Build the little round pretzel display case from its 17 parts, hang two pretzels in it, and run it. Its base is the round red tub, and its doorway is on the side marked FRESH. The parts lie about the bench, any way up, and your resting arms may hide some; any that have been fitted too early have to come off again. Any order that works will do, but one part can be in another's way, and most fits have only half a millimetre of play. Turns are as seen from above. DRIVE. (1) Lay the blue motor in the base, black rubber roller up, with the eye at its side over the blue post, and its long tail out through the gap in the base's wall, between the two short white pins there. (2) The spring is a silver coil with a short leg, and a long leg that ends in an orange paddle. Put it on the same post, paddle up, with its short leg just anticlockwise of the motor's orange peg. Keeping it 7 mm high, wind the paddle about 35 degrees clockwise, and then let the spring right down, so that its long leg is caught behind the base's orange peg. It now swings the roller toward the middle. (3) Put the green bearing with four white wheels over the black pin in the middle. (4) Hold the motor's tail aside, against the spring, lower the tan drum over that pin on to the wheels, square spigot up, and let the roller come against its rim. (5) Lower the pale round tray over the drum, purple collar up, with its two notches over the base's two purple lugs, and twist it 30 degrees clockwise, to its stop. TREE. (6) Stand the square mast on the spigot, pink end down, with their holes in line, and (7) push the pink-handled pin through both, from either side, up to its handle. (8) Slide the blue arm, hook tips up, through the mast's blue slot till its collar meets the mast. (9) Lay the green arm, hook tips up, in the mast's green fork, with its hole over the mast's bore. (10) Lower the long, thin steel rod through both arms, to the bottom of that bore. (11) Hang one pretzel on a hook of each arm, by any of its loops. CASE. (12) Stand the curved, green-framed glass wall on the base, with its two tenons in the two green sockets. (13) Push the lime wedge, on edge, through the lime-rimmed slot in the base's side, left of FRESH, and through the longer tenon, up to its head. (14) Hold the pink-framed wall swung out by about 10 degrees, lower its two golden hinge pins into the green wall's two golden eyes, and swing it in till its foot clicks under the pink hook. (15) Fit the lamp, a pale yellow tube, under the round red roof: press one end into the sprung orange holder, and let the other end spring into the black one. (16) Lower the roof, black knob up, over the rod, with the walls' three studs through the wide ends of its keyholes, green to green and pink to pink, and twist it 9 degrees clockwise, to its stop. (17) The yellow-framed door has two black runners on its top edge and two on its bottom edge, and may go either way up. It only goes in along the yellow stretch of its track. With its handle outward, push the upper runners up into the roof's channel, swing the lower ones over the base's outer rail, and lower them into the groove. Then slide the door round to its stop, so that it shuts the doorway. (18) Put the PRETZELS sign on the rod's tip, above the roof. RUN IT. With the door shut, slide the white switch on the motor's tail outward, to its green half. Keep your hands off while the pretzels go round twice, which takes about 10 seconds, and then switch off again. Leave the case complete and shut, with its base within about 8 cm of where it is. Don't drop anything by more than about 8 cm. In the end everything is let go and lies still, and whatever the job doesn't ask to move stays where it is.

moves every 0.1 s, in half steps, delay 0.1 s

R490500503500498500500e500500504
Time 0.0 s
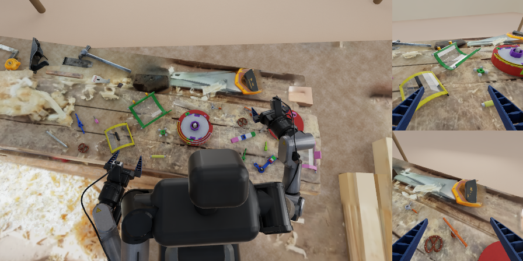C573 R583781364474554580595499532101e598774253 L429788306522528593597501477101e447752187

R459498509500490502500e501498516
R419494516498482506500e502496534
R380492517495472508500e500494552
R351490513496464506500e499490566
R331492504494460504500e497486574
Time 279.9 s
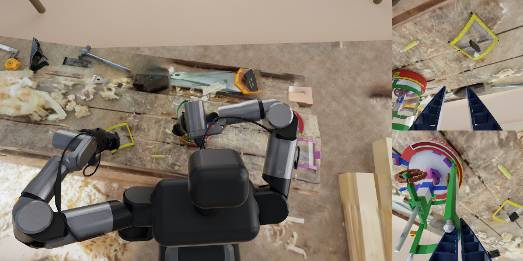C573 R487770335478594526424500435003e568693316 L418767320513594531411497546032e400676237

R500512500
R500508498
R500504498
hold
hold
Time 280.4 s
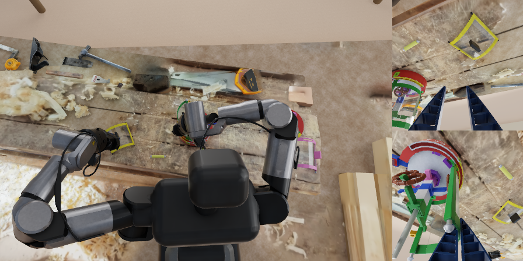C573 R487772335478594526424500435003e568694316 L418767320513594531411497546032e400676237

R500508498
R500516500
R500512498
R500510498
R500510498
R502512498
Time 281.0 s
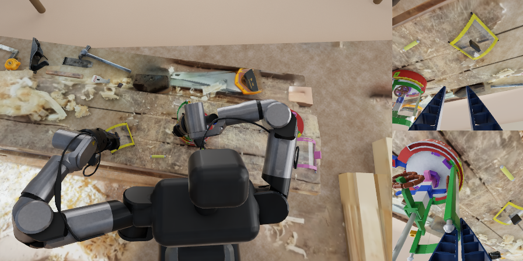C573 R487774335478594526424500435003e568695316 L418767320513594531411497546032e400676237

R502512500
R500514500
R500514500
R502510500
R502504500
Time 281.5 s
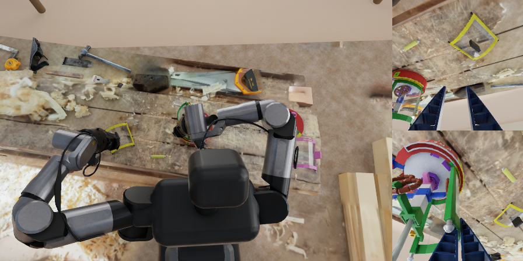C573 R487777335478594526424500435003e568696317 L418767320513594531411497546032e400676237

R502504500
R502504500
R502504500
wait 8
R502504500500500502517
R502504500500500502517
R502502498500500500513
hold
hold
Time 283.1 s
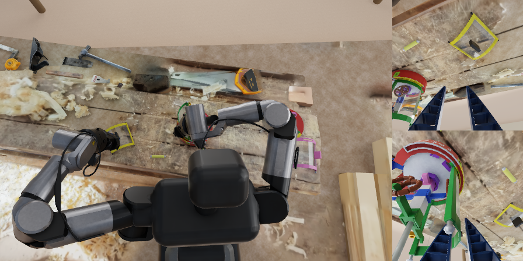C573 R487778335477594526424499435019e569696317 L418767320513594531411497546032e400676237

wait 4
R504486496
R507472492
R511452489
R513440485
R507458492502500500513
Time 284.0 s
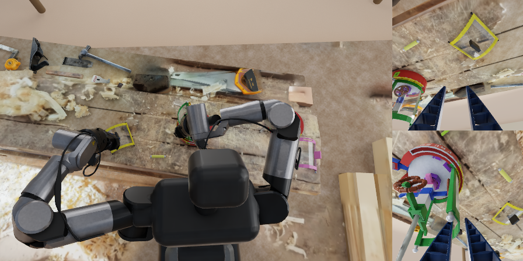C573 R489773334477594526424499435019e570694316 L418767320513594531411497546032e400676237

R500484498502500500513
R500498500500500500507
hold
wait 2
R502496496496500502500e510506501
R511488491491496509500e540520501
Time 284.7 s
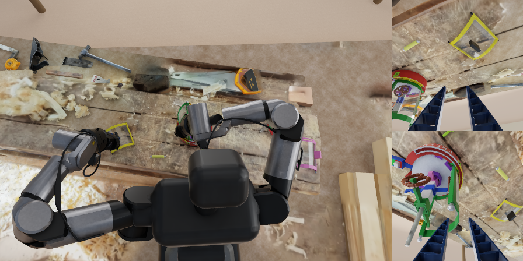C573 R490767332477594526424500435031e573692315 L418767320513594531411497546032e400676237

R525474490487492519500e578536498
R543462489484492527500e609550486
R560454496488492529500e624554471
R578456504494494526500e628552453
R588462506502496522500e619542440
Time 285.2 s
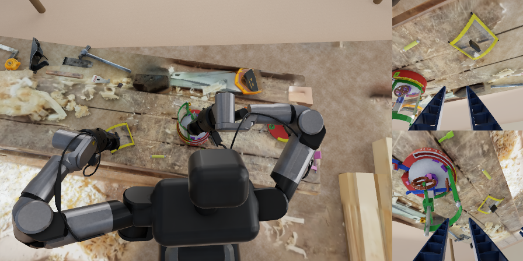C573 R499758330458590515432480429031e594700311 L418767320513594531411497546032e400676237

R588470506507496515500e601530435
R576480503507498509500e574518441
R550490502e545510461
R522500498e517504483
R504502498
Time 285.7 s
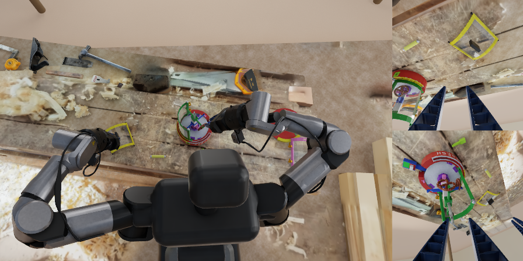C573 R516752332449584518436477426031e614706299 L418767320513594531411497546032e400676237

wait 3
R500500500e500502500
R504500506498500502500e502508500
R507502513496500504500e504516498
R511504521491502507500e506524496
R514506527489504511500e508534495
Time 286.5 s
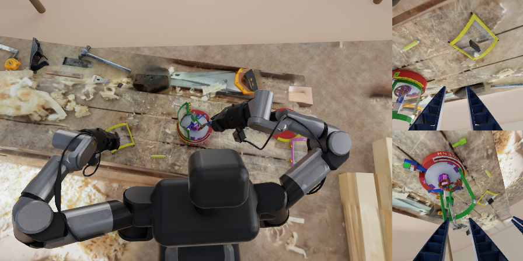C573 R517752333448584516437475426031e614709298 L418767320513594531411497546032e400676237

R522508534487506513500e511542491
R529512536485508515500e513546485
R539516541485510519500e516552479
R551524546484510521500e518558473
R565530547482514523500e518560467
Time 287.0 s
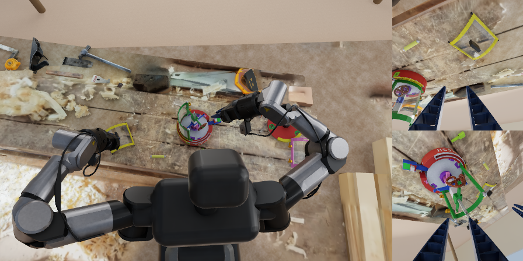C573 R524754342437577510439459433031e617719294 L418767320513594531411497546032e400676237

R579538546482518525500e519560459
R595544545484520527500e522560449
R612554538486524527500e520558441
R628562529488528527500e521556433
R643570516490532525500e519550427
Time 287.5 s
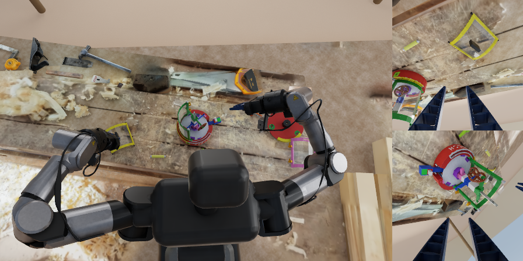C573 R547764353423562512442438447031e622733283 L418767320513594531411497546032e400676237

R658574503490536523500e518544421
R671576486493538520500e516536417
R679576469497542516500e514528413
R682574449499544512500e513520409
R686572429499544508500e508512410
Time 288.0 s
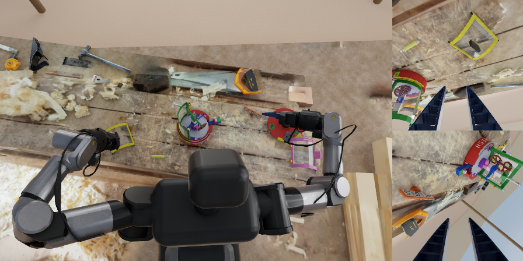C573 R588781351420548536441426467031e626743263 L418767320513594531411497546032e400676237

R683562413502544502500e506504414
R676552400502544498500e504498414
R664540390502542494500e502492420
R651530385501538490500e499486428
R635518385501534488500e499484436
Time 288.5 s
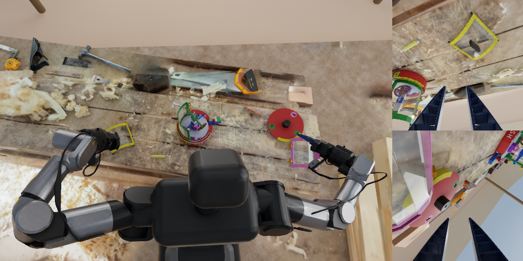C573 R631794328439546564432428487031e627743243 L418767320513594531411497546032e400676237

R616508394501532488500e496482444
R597502405501526488500e496482450
R576498417501520488500e497484462
R552496440501516490500e496488470
R531498464500510494500e497492482
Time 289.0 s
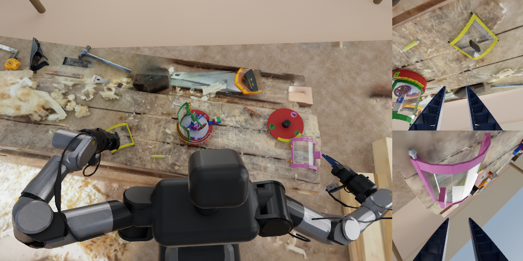C573 R656795305460551576423436502031e627739231 L418767320513594531411497546032e400676237

R511498485e500496496
R502500496
hold
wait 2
R495518510498500504500e501510516
R481560535495502510500e499532544
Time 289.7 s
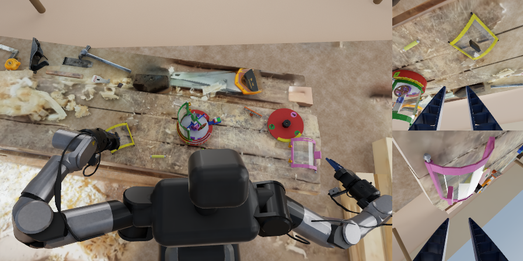C573 R658795302463551577422437504031e626739229 L418767320513594531411497546032e400676237

R466588560493502514500e495548568
R464574556495500512500e494540560
R480530533e498518532
R495506510
hold
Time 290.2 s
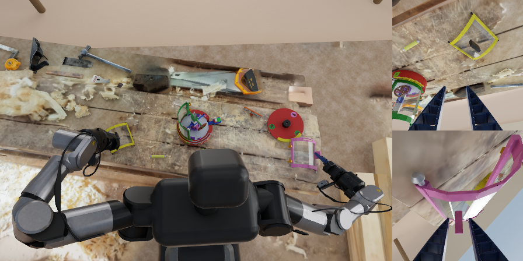C573 R653809311460551576427432508031e625746239 L418767320513594531411497546032e400676237

hold
hold
R500500502500500500469
R500500502500500500469
R500500500500500500482
R500500500500500500491
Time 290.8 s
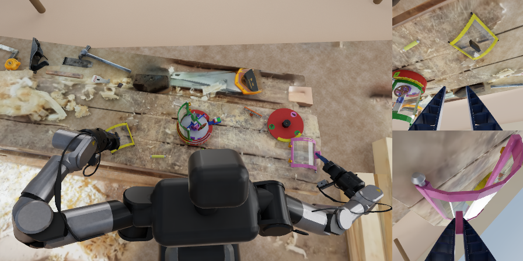C573 R653809311460551576427432508010e625746239 L418767320513594531411497546032e400676237

R500500500500500500491
R500502500500500500491
R500484500
R500464500
R500452498
R500454498
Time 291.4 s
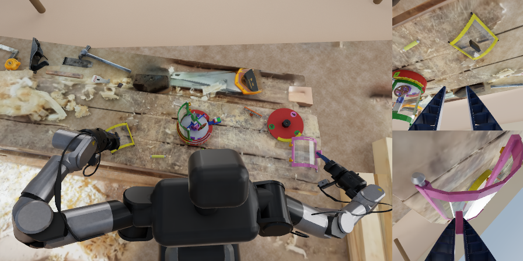C573 R653805312460551576428431508010e626744236 L418767320513594531411497546032e400676237

R500472498
R502488498
hold
hold
hold
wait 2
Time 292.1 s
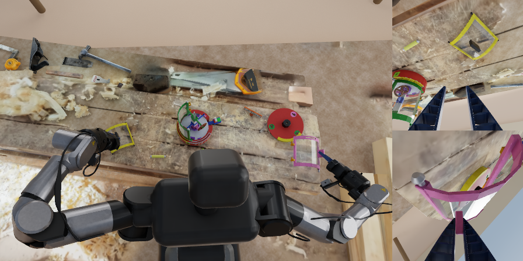C573 R653800311460551576427432508010e626741232 L418767320513594531411497546032e400676237

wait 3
R471492508489496507491
R443482514481494517491
R443484514483492515491
R445488510481494513491
R439486516479494517491
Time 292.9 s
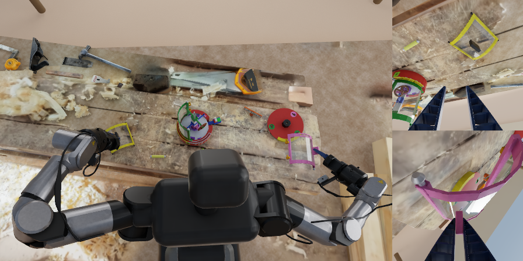C573 R645797314453554570433426512010e627738230 L418767320513594531411497546032e400676237

R439484516481494515491
R439486518481496513491e516456505
R432486519477496512491e517450509
R433490513475494512491
R435488517477494510491
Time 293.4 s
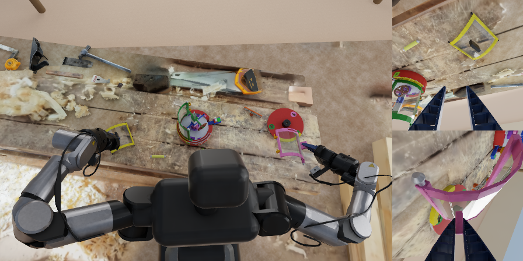C573 R628792319443560557444421527010e630728231 L418767320513594531411497546032e400676237

R432488521477496510491
R430486523477496510491
R430488521477496510491
R430488523477496508491
R430488525477498508491
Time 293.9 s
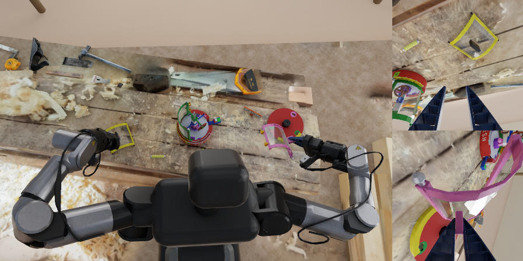C573 R612789325436564542452424543010e633720238 L418767320513594531411497546032e400676237

R455492517488498505491
R455492517486498503491
R442492522479500507491
R428486527479498507491
R453494517486498503491
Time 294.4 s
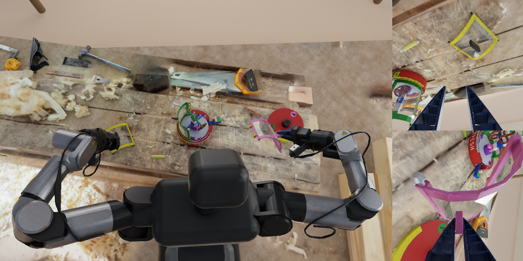C573 R599786330432566533456428554010e634714247 L418767320513594531411497546032e400676237

R453492519486498503491
R442492524480502505491
R430486529478500502491
R450488520486498501491
R450486524488498503491
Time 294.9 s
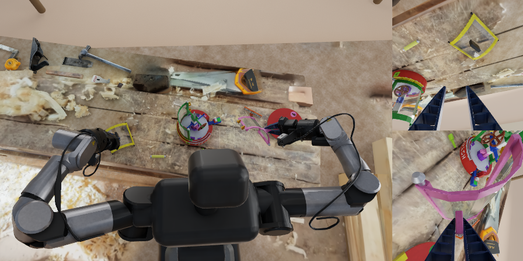C573 R585785335431569521460439568010e634709259 L418767320513594531411497546032e400676237

R440492528482500503491
R425486535482500503491
R448486526490500503491
R450490524488500503491
R442496526478502500491
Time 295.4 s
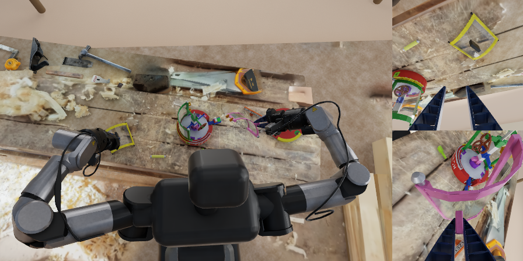C573 R571783341429570510462450578010e631718270 L418767320513594531411497546032e400676237

R425488533478500500491
R450488524490500501491
R450492522488502501491
R442498524478504498491
R426494531478502498491
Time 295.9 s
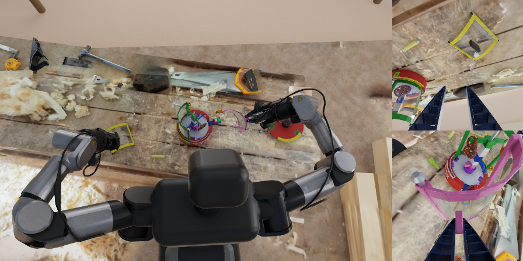C573 R558782346430571499464466587010e624725283 L418767320513594531411497546032e400676237

R452494523490500499491
R452496521488502499491e467492546
R444500524478506496491e452490559
R432496527476504496491
R434498525478502496491
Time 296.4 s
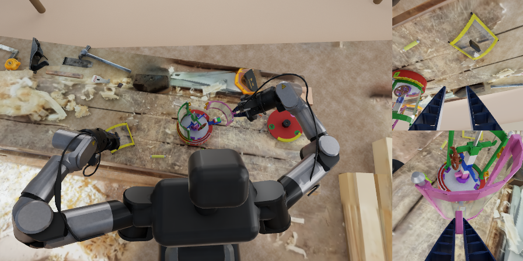C573 R544781352431571489468483593010e614727297 L418767320513594531411497546032e400676237

R440502522482504497491
R449502518484504497491
R461502515488502497491e453482535
R475500510494500498491e472478522
R486506501
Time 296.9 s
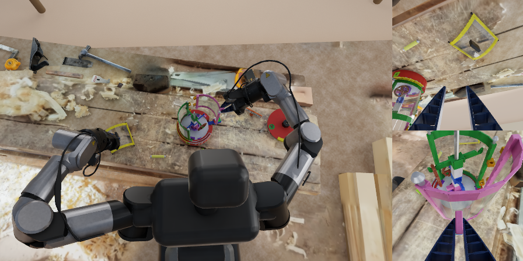C573 R532782356432570480470498595010e601726308 L418767320513594531411497546032e400676237

R482508493498500498491
R483510489
R487510491
R488510493
R488508493e500486502
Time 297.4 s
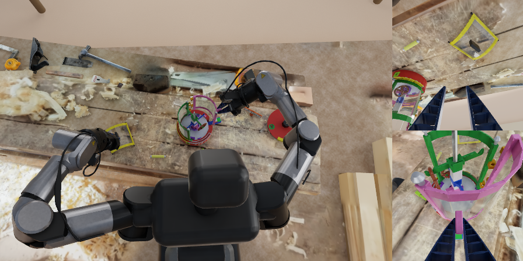C573 R529783355432571480471499596010e599725309 L418767320513594531411497546032e400676237

R486508493e500484502
R492508493
R494504496
R496502498
hold
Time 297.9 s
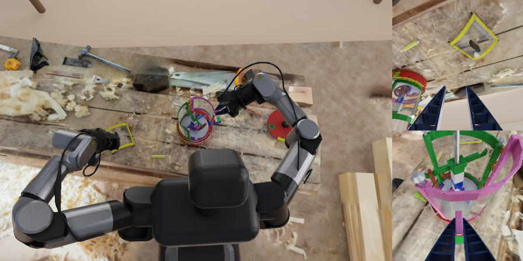C573 R527784354432571480470499596010e600724309 L418767320513594531411497546032e400676237

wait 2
R500506500
R502508500
R502512500
R502512500
R502514500
R500516500
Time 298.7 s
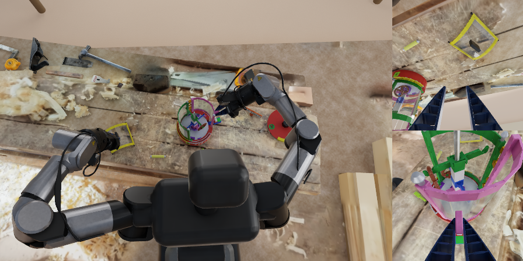C573 R527786354432571480470499596010e599725309 L418767320513594531411497546032e400676237

R500518500e496496504
R500516500e496494504
R504510500
R502510500
R500512502
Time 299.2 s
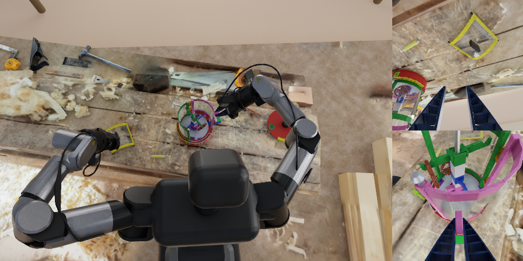C573 R527789354433571480470499596010e599725309 L418767320513594531411497546032e400676237

R500512500
R500508500
hold
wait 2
R498502494498506498491
R497500490498510498491
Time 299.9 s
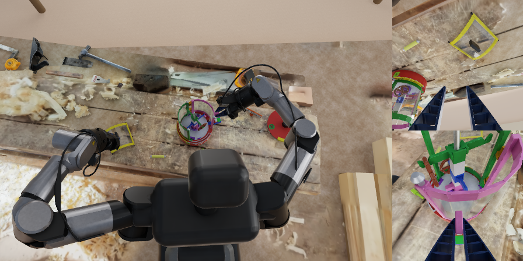C573 R527791354432571480470499596010e599725309 L418767320513594531411497546032e400676237

R497500486500512500491
R497500484500512500491
R497500486500512500491
R497500486500512500491
R495502486500512500491
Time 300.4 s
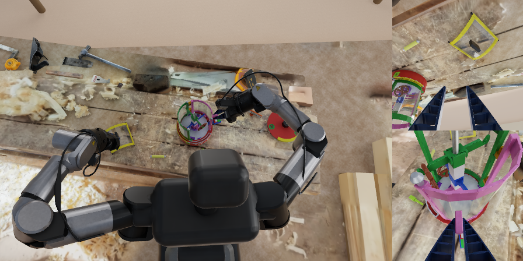C573 R525790351431571487482500598010e606724305 L418767320513594531411497546032e400676237

R497502486500510500491
R499502490500506500491
R499502490500508498491
R497502488500510498491
R497500490500506500491
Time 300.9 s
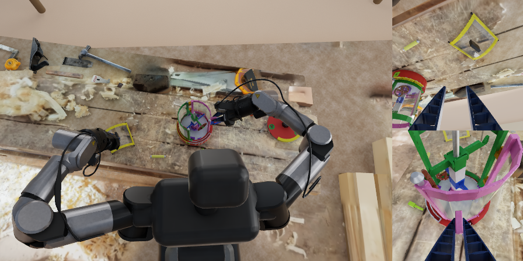C573 R524790348430571494491500600010e610722302 L418767320513594531411497546032e400676237

R498502494
R500502496
R500502496
R498502496
R498502496
R500502496
R500502496
R498502496
R498500496
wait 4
L504502500e498502502
L510508503498498498500e494508506
L522516504497498492500e487516513
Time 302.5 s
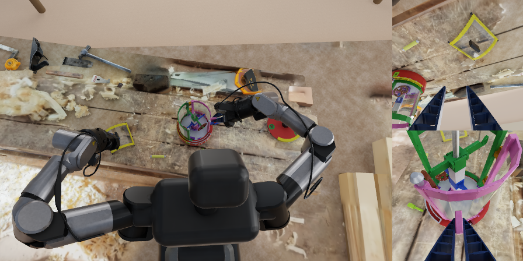C573 R524790348430571496493499600010e611721301 L418768320513594531411498545032e399676237

L534524504495496490500e480526521
L542530505493494487500e478534528
L556536506491496485500e475542536
L564540507487496483500e475550546
L574544507485498483500e476554556
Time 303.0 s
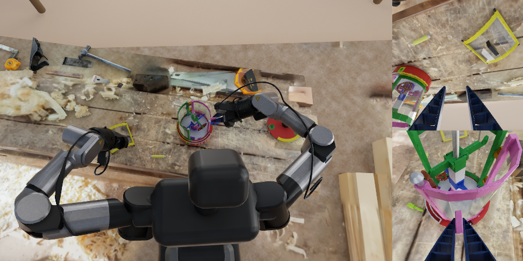C573 R524790348430571496493499600010e611721301 L428775322522594526409510540032e395684244

L582544508485498485500e481556565
L592544505483498487500e489558571
L598544501483498489500e496558580
L602542499483500491500e506558587
L605542494482502495500e517554591
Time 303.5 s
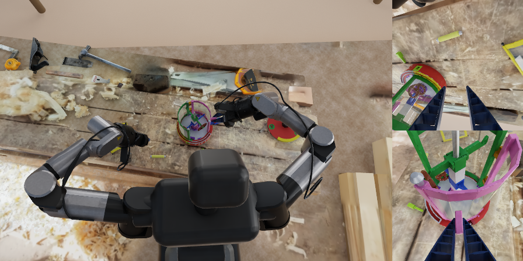C573 R524790348430571496493499600010e611721301 L447785323531594514409525534032e391697259

L605540492482502499500e529552598
L605536488484504503500e541546599
L603532485487504507500e553540598
L600530481491504511500e563532595
L594528479495506514500e574526590
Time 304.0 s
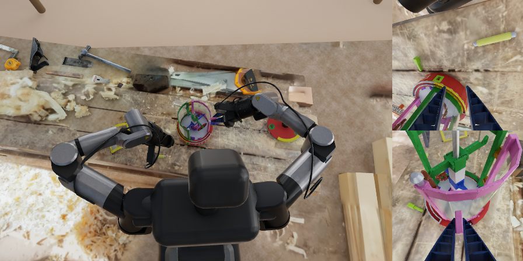C573 R524790348430571496493499600010e611721301 L473795320531595500409530529032e399710283

L586526476497506514500e580520582
L580524478501506514500e585514572
L572522479505506516500e590508565
L564520479507504517500e590504555
L558518480509504515500e587502544
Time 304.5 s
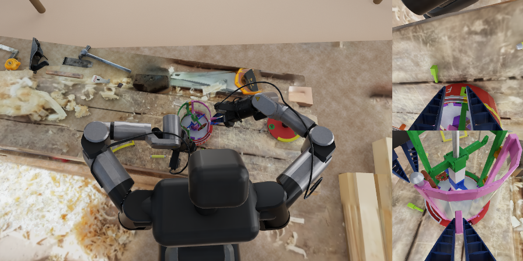C573 R524790348430571496493499600010e611721301 L496802314517599498406517530032e422715304

L549516482511504513500e584500536
L543512483511504511500e578496528
L535510486511504511500e571496521
L529508490509504509500e561496514
L523508492508504507500e547496509
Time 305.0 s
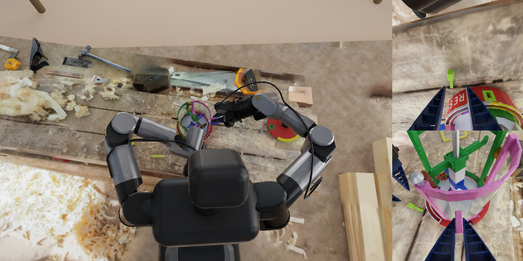C573 R524790348430571496493499600010e611721301 L506806310508600507405505532032e440715312

L514506495508502505500e536498507
L508504497e522498504
L504500496e508498501
L502500498
hold
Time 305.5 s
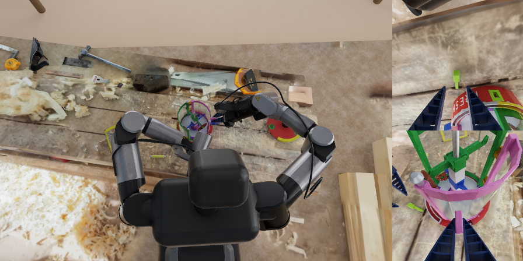C573 R524790348430571496493499600010e611721301 L510807309504599511406501533032e447715314

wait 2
L504524504e504516500
L503570512e510544499
L499584508e508552499
L494550498e504530498
L498514496
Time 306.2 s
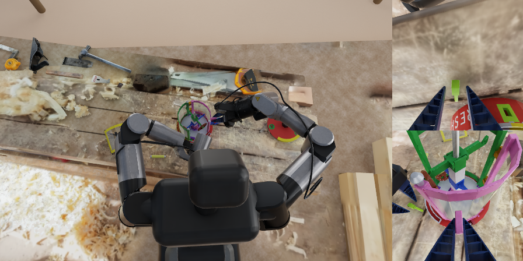C573 R524790348430571496493499600010e611721301 L510818311504599511406500533032e449721313

hold
hold
hold
L502500500498502500468
L502500500498502500468
L500500500500500500482
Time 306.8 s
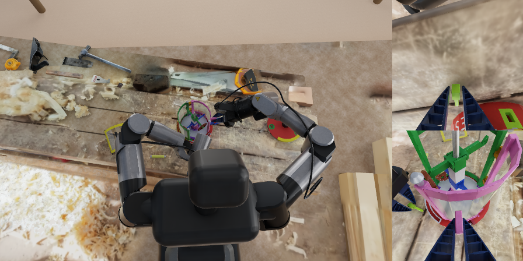C573 R524790348430571496493499600010e611721301 L510819311504599511406501534015e449722313

L500500500500500500490
L500500500500502500490
L500500500500500500490
L500490500
L500480500
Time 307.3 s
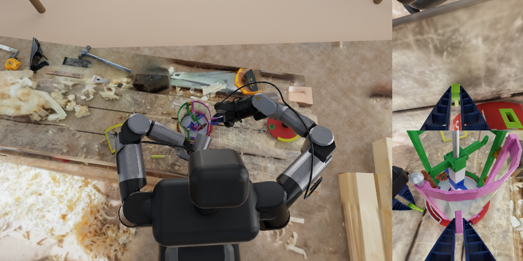C573 R524790348430571496493499600010e611721301 L510819311504599510406501534011e449721313

L500472502
L500472504
L502474504
L502474504
L500482502e502474500
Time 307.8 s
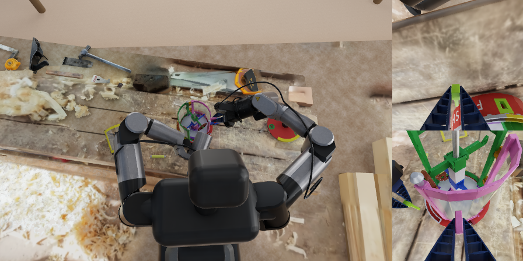C573 R524790348430571496493499600010e611721301 L510813310504599510406501534011e449718314

L500492504e504480500
L498498504
hold
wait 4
L498502500500504498490e494504500
L498502498498510496490e478514496
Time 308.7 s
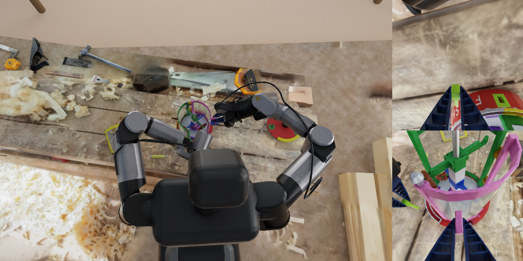C573 R524790348430571496493499600010e611721301 L510811311505599511406501535011e448716313

L492504493496518494490e460530493
L490504495497524490490e443540486
L484504497499526490490e431546479
L478506500501526490490e430546473
L472506502503526490490e430542469
